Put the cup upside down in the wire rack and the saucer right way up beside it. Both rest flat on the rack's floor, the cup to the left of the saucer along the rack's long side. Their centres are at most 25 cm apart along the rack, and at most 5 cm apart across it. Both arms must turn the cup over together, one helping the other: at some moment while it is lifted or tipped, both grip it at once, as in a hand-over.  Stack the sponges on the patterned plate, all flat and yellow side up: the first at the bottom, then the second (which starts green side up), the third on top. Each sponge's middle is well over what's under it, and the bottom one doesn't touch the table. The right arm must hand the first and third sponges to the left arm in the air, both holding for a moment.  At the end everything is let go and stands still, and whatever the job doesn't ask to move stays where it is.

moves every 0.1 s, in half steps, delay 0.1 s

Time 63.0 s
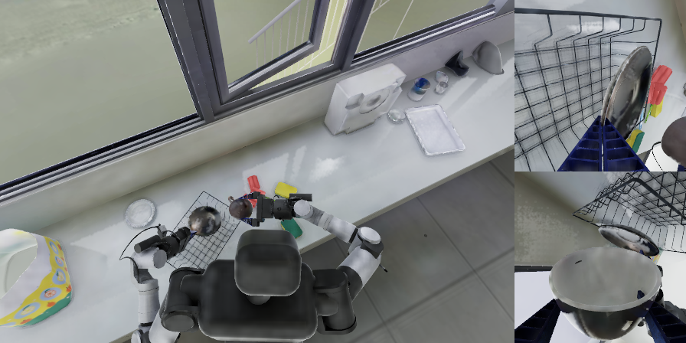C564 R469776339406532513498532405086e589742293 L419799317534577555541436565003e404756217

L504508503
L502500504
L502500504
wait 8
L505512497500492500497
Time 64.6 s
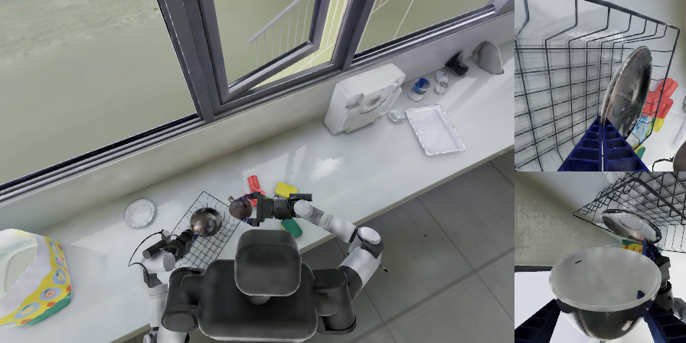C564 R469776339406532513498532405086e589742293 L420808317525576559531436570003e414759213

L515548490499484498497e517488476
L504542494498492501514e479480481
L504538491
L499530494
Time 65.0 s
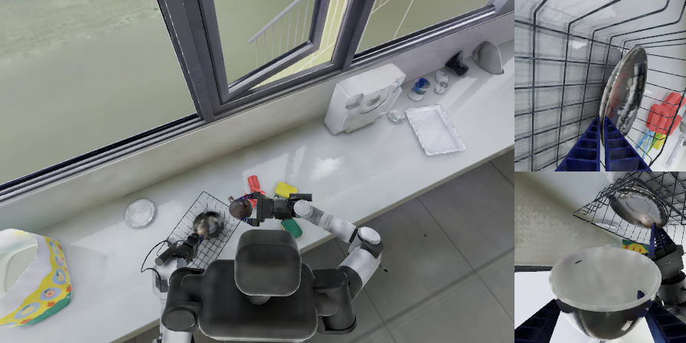C564 R469776339406532513498532405086e589742293 L423817316519576562522435573011e420758209

L499524494498500501494e479490497
L500512496500500500508e473486496
L499506489497502499511
L495488482497502499508
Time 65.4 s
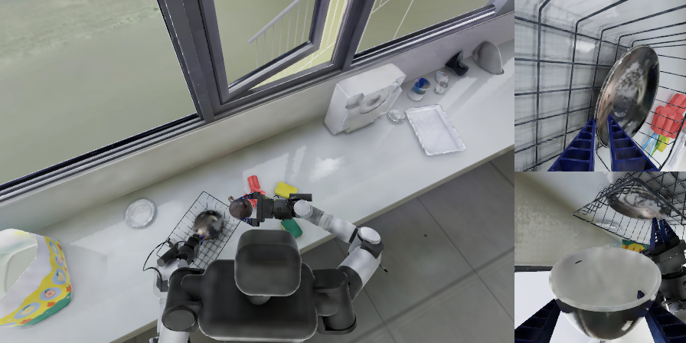C564 R469776339406532513498532405086e589742293 L423820315519576562522435573019e417756208

L490476476
L482438482499512503500
L477406489499522503500e412446499
R487500496500498500490 L471388501498530505500e392438521
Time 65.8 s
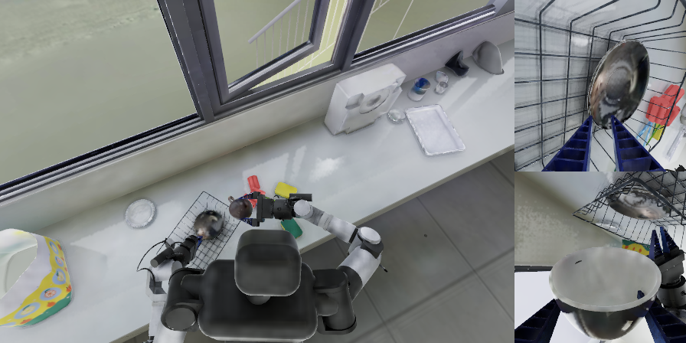C564 R469776339406532513498532405086e588742294 L421807313525576560528435570024e407749208

R470500490500496500490 L477384503496536504500
R430498477497490499490 L482386513495538507519
R403498468496484500490 L485394514491536509519
R384496460496480500490 L493400517487536511536
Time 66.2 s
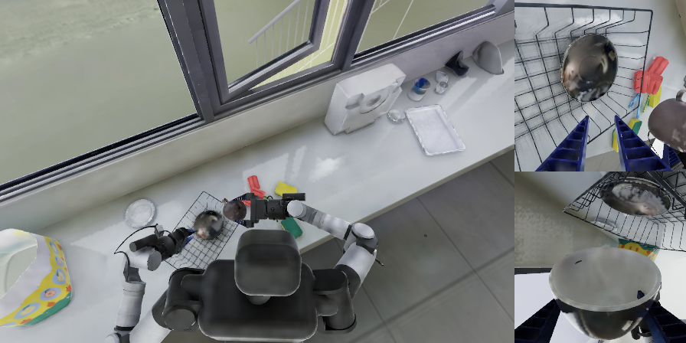C564 R459776336406532508502530405086e582743298 L419786314538579549546438564036e388737217

R380500462493480499490 L496406518486536512527
R384498464496482500490 L500410518486536512539
R393500469496484500490 L500412518486534512527
R426500477497488499490 L501432515488526508525
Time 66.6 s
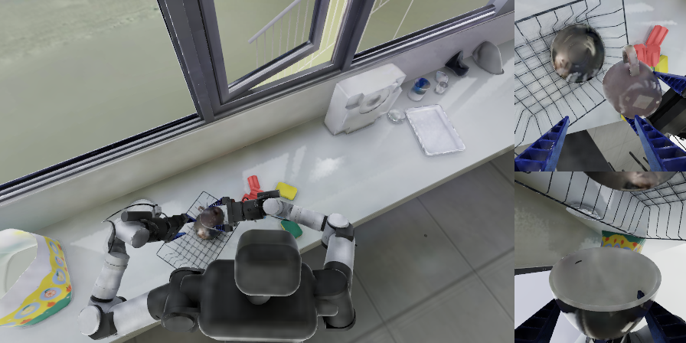C564 R432776327406532492517526405086e562744306 L420764317543587526568450554090e373721239

R453500488497494499490 L499454512492518506513
R480502496e477506498 L497482504495508503506e496482527
R493500495 L496498500
L496504497
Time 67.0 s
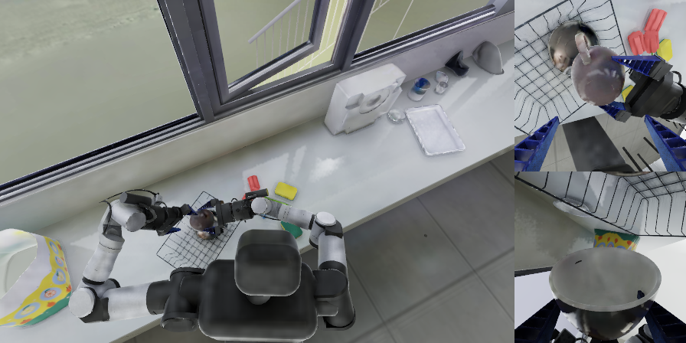C564 R426776325406533489519525405086e554745307 L421758318543588520573453549103e370713248

hold
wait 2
L502516504
L509530509
L518548513
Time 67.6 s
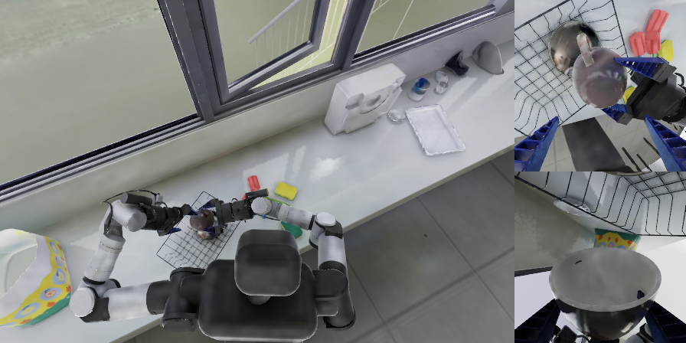C564 R426776325406533489519525405086e554745307 L421761320543588520573453550103e370714249

L522562518
L523562515
L521554514
L517542512498502501460
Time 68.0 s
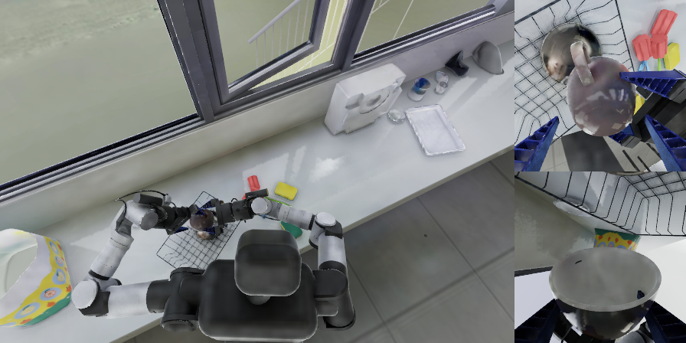C564 R426776325406532489519525405086e554745307 L426774324543588520573453550103e370715252

L513532509498502501460
L507516505500500500471
R497492499 L499510498500500500478
R496490497 L496506497498500501478
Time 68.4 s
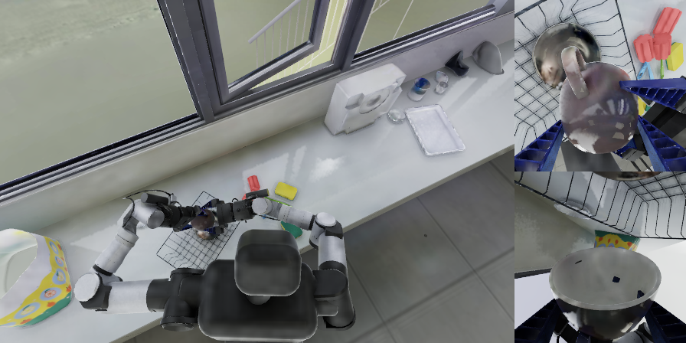C564 R427777326406533490519525405086e554745307 L428777325543588519574453549083e370715254

R496490497 L496506497498500501478
R496490497 L496506497
R496490497 L496506497
R496490497501498502518 L496506497
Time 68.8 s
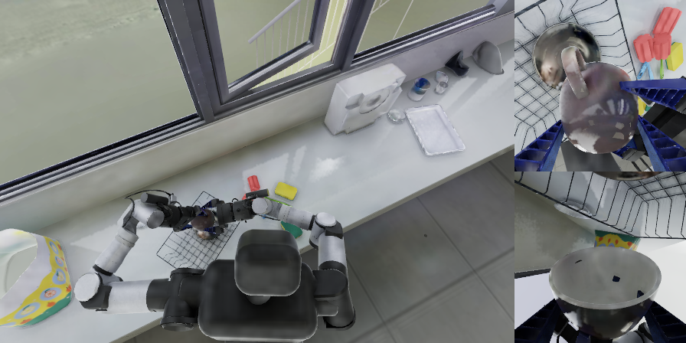C564 R427777326406533490519525405086e554745307 L428777325543588519574453549083e370715254

R499490498501498502518 L496506497
R524496504500500500514
R552504510
R588498514504496494500
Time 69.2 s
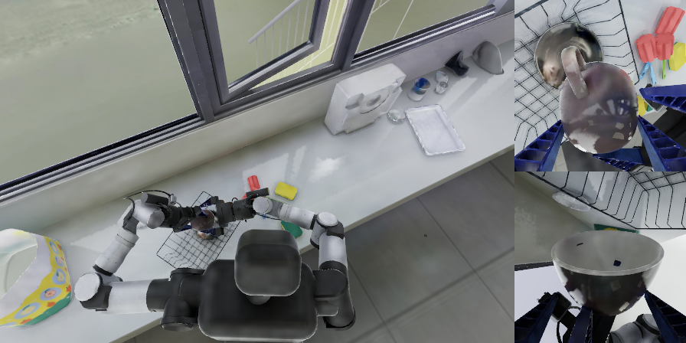C564 R430772325405531488520525405102e558743307 L427778325543588519574454549083e370715254

R611492511507490492500
R608510511517478489500 L494504483497506508490
R595530497525462487500 L489508465494512514490
R586544502530456485500 L477518427483524529490
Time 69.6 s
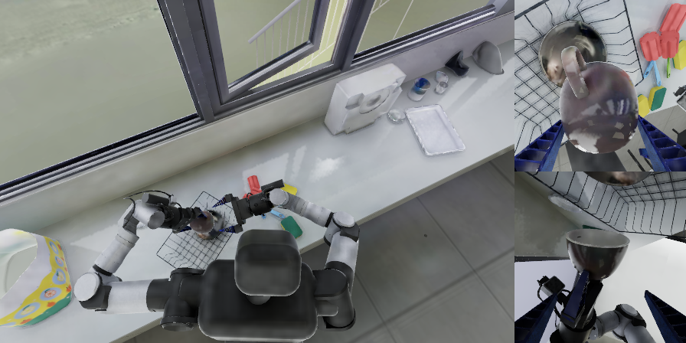C564 R448770324410536477535533412102e567739308 L426778322540590516577457548083e370713255

R582550503536452482500 L464526397477534543490
R578550499536448482500 L467540394477536543490
R578552499535448480500 L470548405480534537490e503478528
R580554500537448479500 L480564434484524526490e504524525
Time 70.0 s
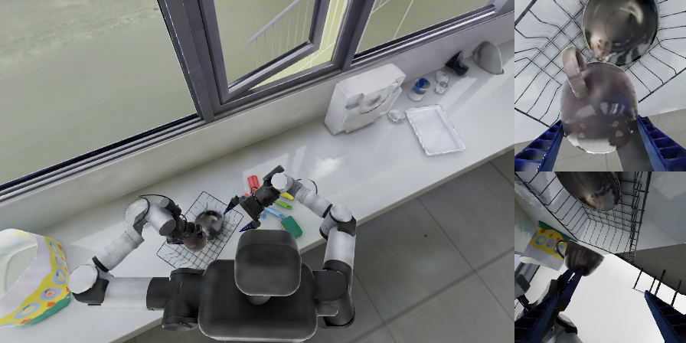C564 R464777322427553456568548445102e563733313 L419785303514599496594488533083e370706258

R580552498538448481500 L492576462490516516490
R580552495536448482500 L500566482495508507490
R582550494537448479500 L503550492
R583548496537448479495 L500526500
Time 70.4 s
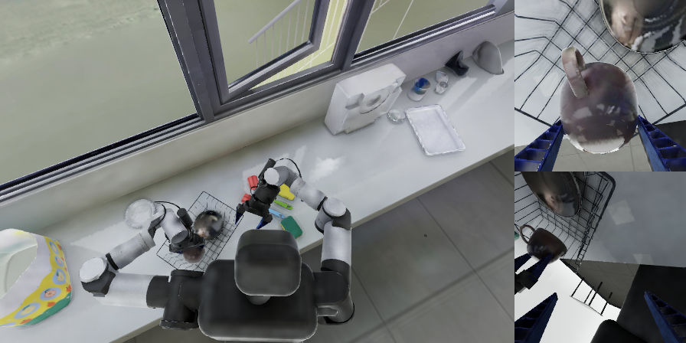C564 R479785319454573449587549491102e557726316 L417799296503599489597500524083e371714262

R584546494538446481495e506488504 L501508497
R584548494538446481500e513490500
R580542491534446483500
R584544494536444482500
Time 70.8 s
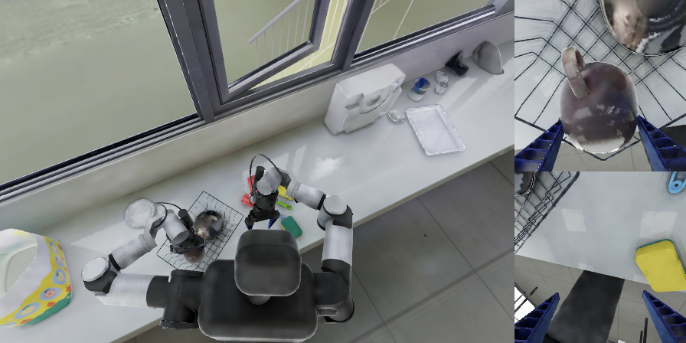C564 R496795317486591461583532545098e559722317 L417801296503599488597500524083e371716262

R584544494538444481500
R569556495534450483500
R552566496529456486500
R533564499520470490500
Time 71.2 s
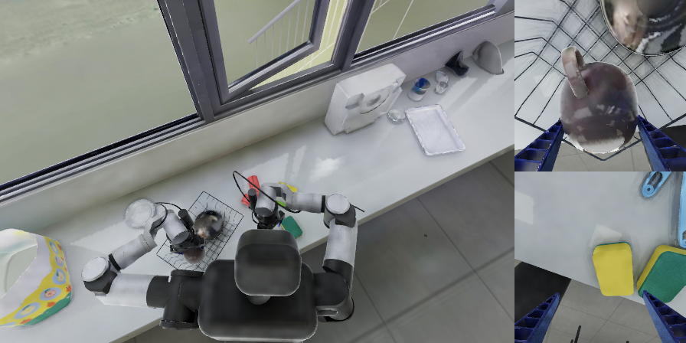C564 R507803316505598482564511576098e561720317 L417801296503599488597500524083e371716262

R516558496512482492500
R513536500506494495500
R513516503
R513508507
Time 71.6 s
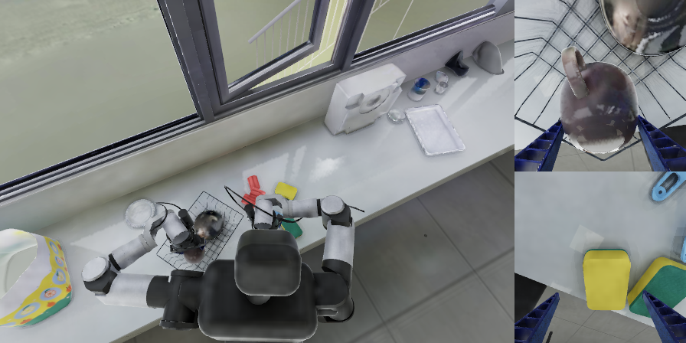C564 R509811315509599490554503584098e559722317 L417801296503599488597500524083e371716262

R513508507
R513508507
R513508507
R513508507
R510506506
R506504504
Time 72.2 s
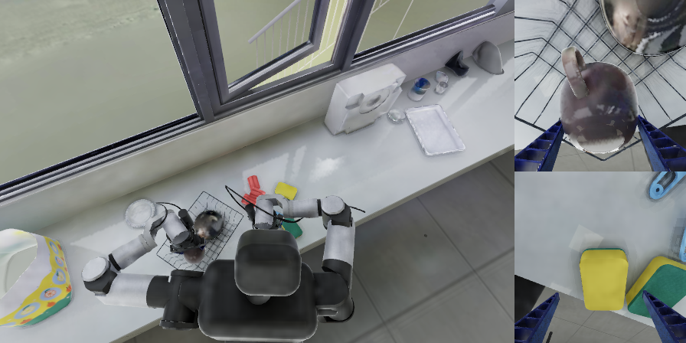C564 R510812316510599491555502584098e560723317 L417801296503599488597500524083e371716262

R504502503
R504502503
hold
hold
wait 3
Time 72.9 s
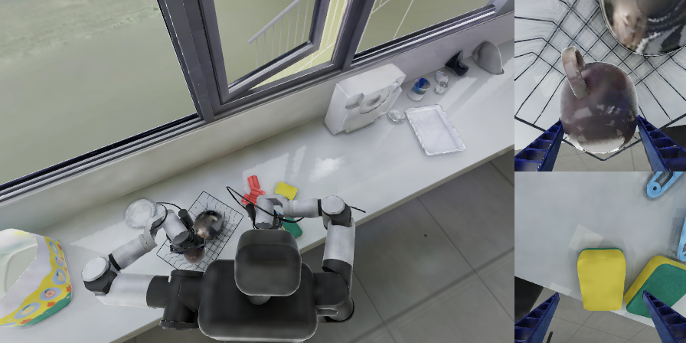C564 R510812316510599491555502583098e560723317 L417801296503599488597500524083e371717262

hold
R502514499 L502516504
R502530499500502500500 L503532505
R504546496499504498500 L504546503
R504554496500504500500 L503554505
R504546494 L503544501
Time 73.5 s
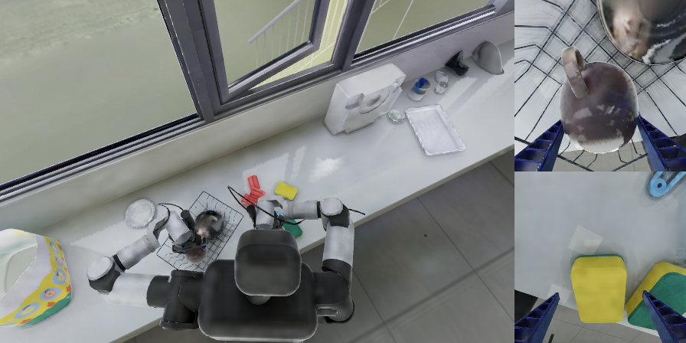C564 R511819316510599491557502582098e560726316 L418809297503599489597500523083e372722262

R502532495 L502532499
R499518498498500501460 L500514500498500501515
R499508498497500499460 L502502499498500501515
R497502499500500500463 L502488499500500500512
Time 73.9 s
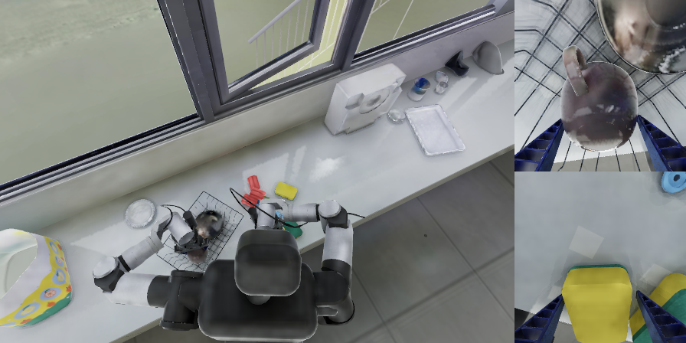C564 R512825316510599490557502582074e559729315 L418814298502599488597500523090e374726263

R498500496500500500481 L501478497
R498486496500500500489 L497450499
R498472496500500500489 L498430496
R496442500500498500489 L498422501
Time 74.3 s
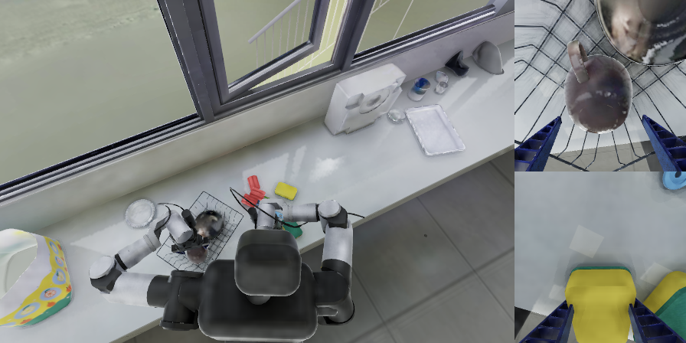C564 R512823315510599490558502582057e560728315 L418804297503599488597500524097e372720263

R496420500 L498422501
R493432504e512476505 L499444503
R495454503e508486503 L499466503
R495478498 L499484498
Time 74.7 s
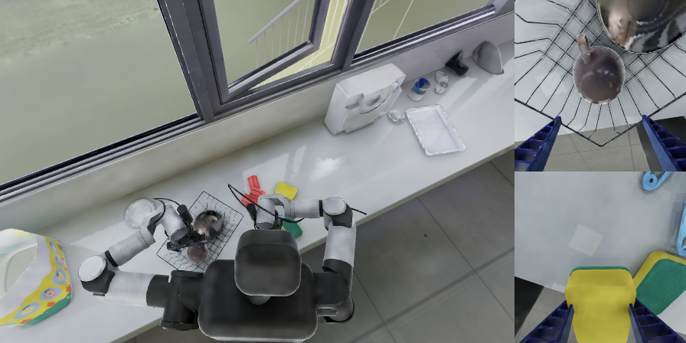C564 R512811315511599490557502582057e561723316 L418792297503599488597500523097e371712264

R497490499 L497496499
R497496499
hold
hold
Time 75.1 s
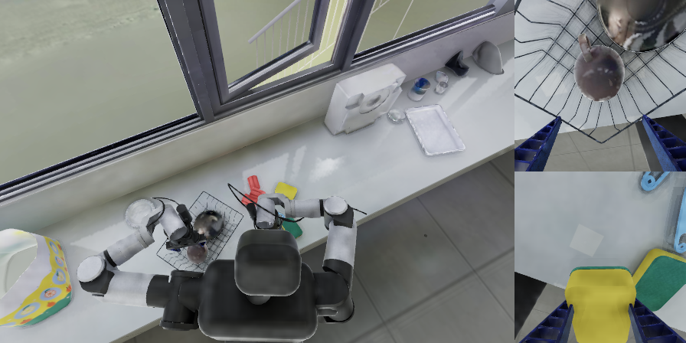C564 R512810315511599490557502582057e562723317 L418791297502599488597500523097e371710264

hold
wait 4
R493496508497510504490 L504496509502506499500
R486492516494518505490 L508492516504510500500
R470484538488536508490 L520482535510522502500
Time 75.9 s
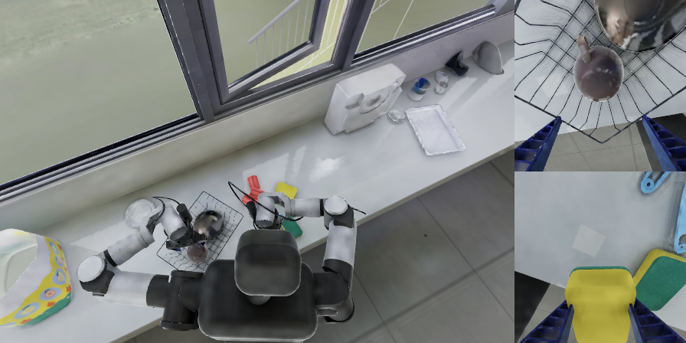C564 R510808316509599488560504580057e561722317 L418791298502599489598500521097e371711265

R456478551484550513490 L527474549513534504500
R449474564481560516490 L535466565520544504500
R446474565479564517490 L541462573521550503500e521500563
R445474568479566517490 L542460575521550503500e523488564
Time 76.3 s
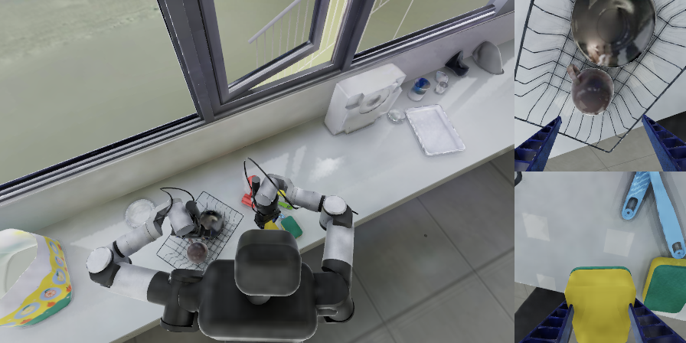C564 R501803326492597475584520551057e558723317 L424785309499600500600501494097e374715274

R445472568479564515490 L541460578522550504500
R446472570479564515490 L540462576521548505500
R446470570479564517490 L540462576521548505500e524482548
R447470569479564517490 L540460576522548504500e521468541
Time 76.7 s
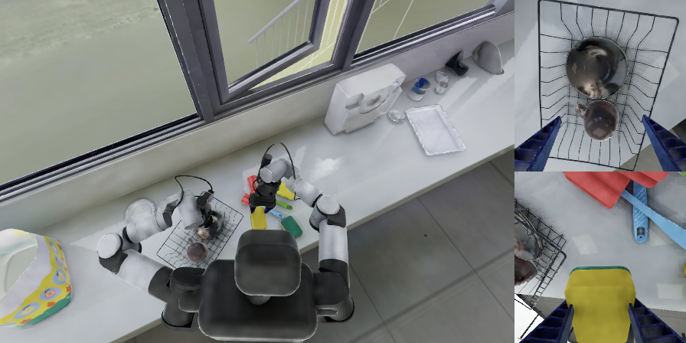C564 R488797340467589469593535504057e551723318 L433777325499599516591508458097e379715285

R447470569479564515490 L538458575522548504500
R447472569479564515490 L541460573520550504500
R446472570479564517490 L542462575520550504500
R447470569479564517490 L540460576522548504500e516482523
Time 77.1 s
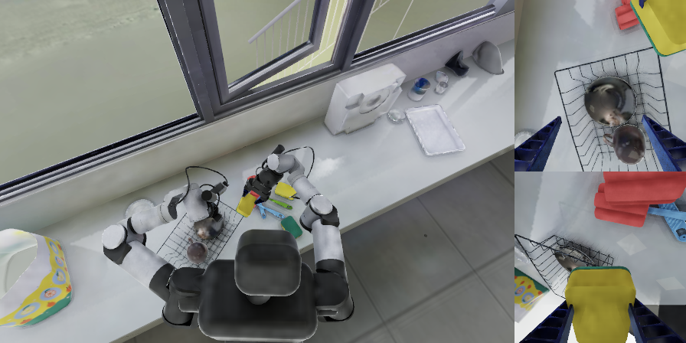C564 R475790356441578479575543450057e544723317 L442768343506595532565521427097e384711293

R449470568479562515490 L539460574522546504500e514480520
R453474562479558515490e511518495 L533464566518542504500
R453476557481556516490 L533470557515536504500
R463482539488538513490 L522480540512524501500
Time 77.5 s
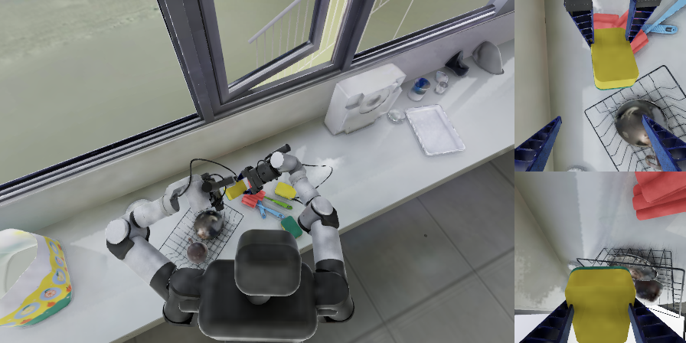C564 R465784368429570495544539419057e544725317 L449761355514590541540533414097e386709296

R480490523495520507490 L514488524506514499500
R493498513496510502490 L505494511503506501500
L504496503
hold
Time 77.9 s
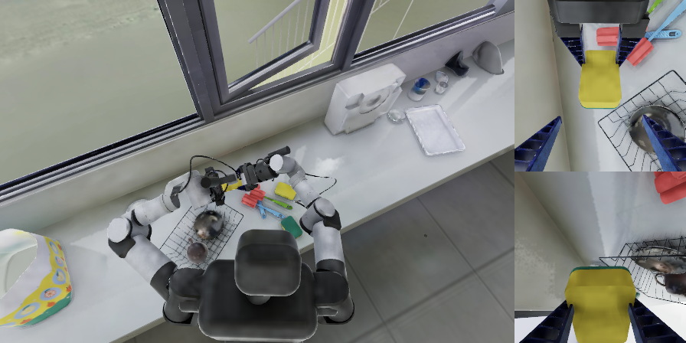C564 R461782373425566502530537412057e546727316 L452759360518589543532536412097e387709297

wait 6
L504520512501502497500
L506540521502504495500
L506564526499504494500
L510574533499504494500
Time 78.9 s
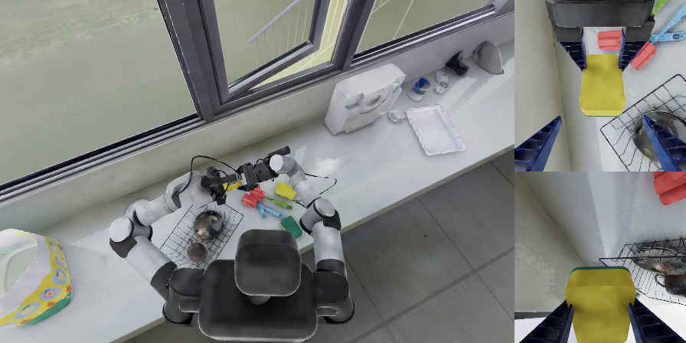C564 R461782373425566502530537412057e546727316 L453765364522587544530537412097e388713298

L508566525
L506550517
L505526511497500499460
L502512504497500499460
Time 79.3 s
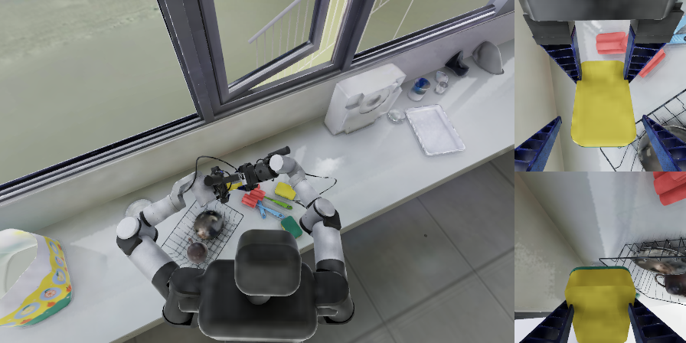C564 R461782373425566502530537412057e546727316 L455775368523587543530536412090e390718298

L499504503500500500463
L500502500500500500481
L500500500500500500490
L500500500500500500490
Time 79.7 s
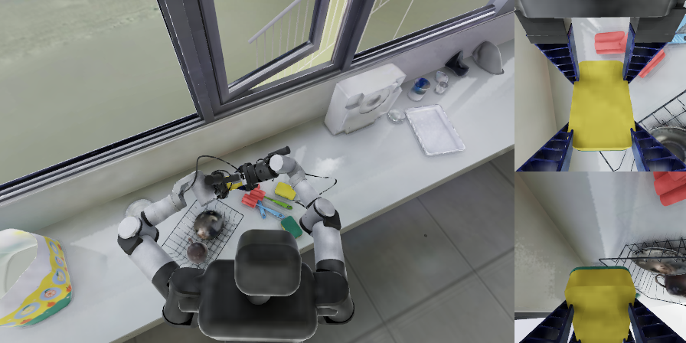C564 R461782373425567503530537412057e546727316 L455776368523587543530536411057e390719299

R501498497500500500539 L500500500500500500490
R504496498500500500539
R526480498501500502527
R548464498500500500508
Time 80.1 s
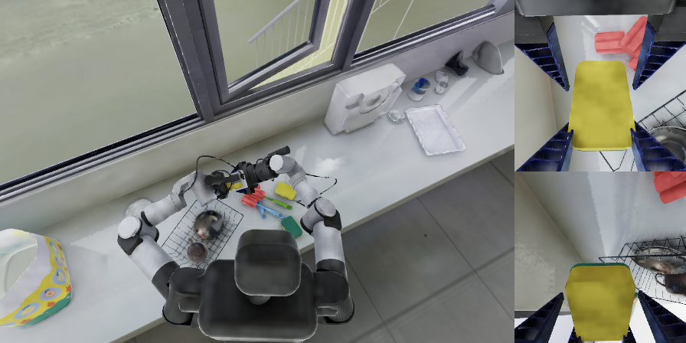C564 R462781373425566502530537412091e549727316 L455776368523587543530536411057e390719298

R572464486511488495500 L483502497504492498490
R583468474520478490500 L467506492506484495490
R587502459530468480500 L427516479511466490490
R576530446540458473500 L395520470515452486490
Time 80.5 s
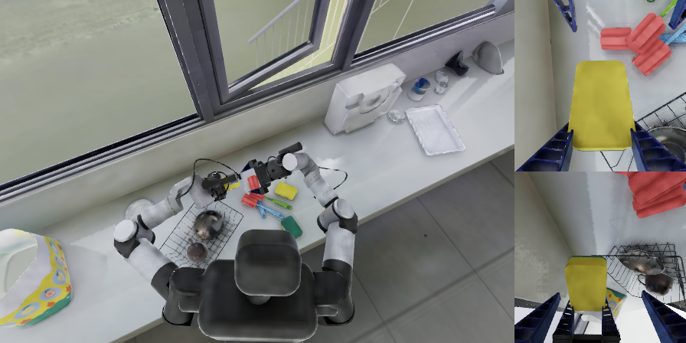C564 R480775369431572502545546423096e566725315 L447776367520583551544539419057e384718291

R573544436542454472500 L377526459515446486490
R574542438542452472500 L371526457517442485490e448486392
R575542440542452472500 L370528455517442485490e460484397
R575540440542454472500 L369530454517440485490
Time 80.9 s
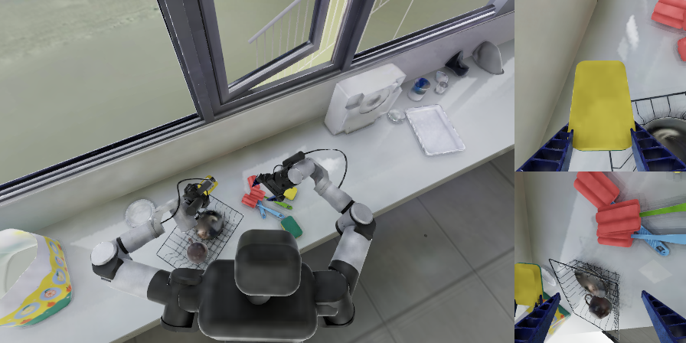C564 R496784357447584507577551461096e581723309 L420781360504573568578540453057e373715271

R576542437542454472500 L368528455517440485490
R571542437540452473500 L369528454516442483490
R571542437540454473500 L366528456517442485490
R573542436540454473500e562498444 L363528455517440485490e502534428
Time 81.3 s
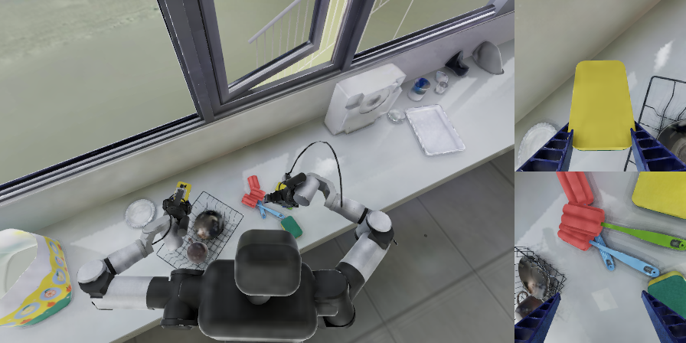C564 R511791347460590518591541500096e592720302 L396785353484564575594533492057e370712256

R571542433540452473500e559500439 L363528455517438485490e508552427
R570540434540454473500 L360526456517436485490
R554552444533460477500 L362526457519438484490
R538566452528464479500 L360524458519438484490
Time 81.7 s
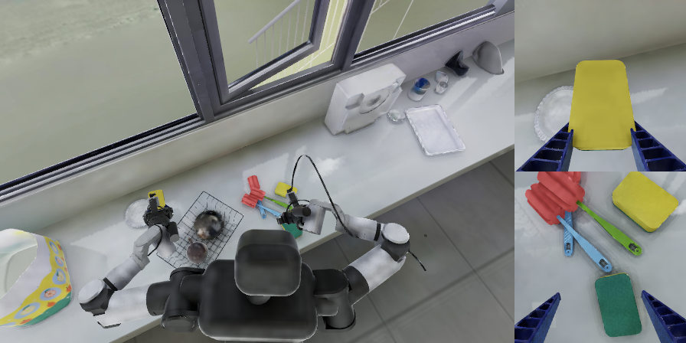C564 R527801336471588537589511544096e604720290 L365790344455557569588516544057e373723243

R521562470518476487500 L383536463517442485490
R505556479508486494500 L405542472516446487490e535584489
R500530496504494498500 L450548485511462490490e535580503
R502512495 L480546496508474494490
